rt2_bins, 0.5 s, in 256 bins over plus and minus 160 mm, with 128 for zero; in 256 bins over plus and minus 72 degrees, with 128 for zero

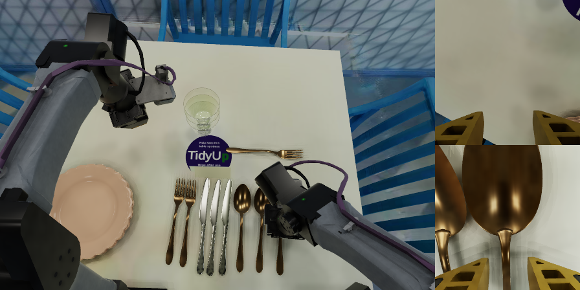R 173 -126 21, 3 -4 -100, -7 -100 4, 26. L 399 213 160, 26 -2 -97, -90 -36 -23, 34. Camera 93 25 698, 38 1 -92, 2 -100 0

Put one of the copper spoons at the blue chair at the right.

0 128 128 128 128 128 127 187 128 128 128 128 128 128 160
